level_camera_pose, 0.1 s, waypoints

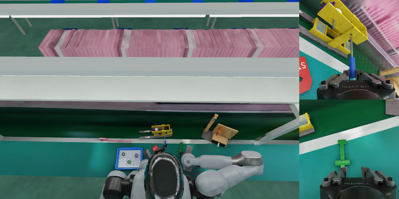R 270 1307 366, 14 90 41, 95 0 -31, 33. L 115 1282 427, 53 50 68, 65 -76 5, 14. Camera 1383, -1 82 57, 100 2 0
R567827341514590541595500469033 L529820357553550568565424505014

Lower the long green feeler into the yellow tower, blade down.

R564830339515590542595500468034 L529820357553550568565424505000
